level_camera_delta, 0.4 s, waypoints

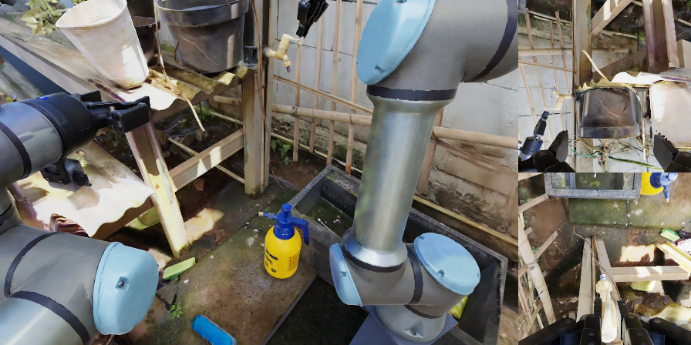R 132 200 905, -33 93 16, -62 -9 -78, 17. L -235 203 435, 18 19 97, -98 -5 19, 88. Camera 961, 0 65 76, 100 0 0

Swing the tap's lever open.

R493526506501497500501 L500500500500500500500
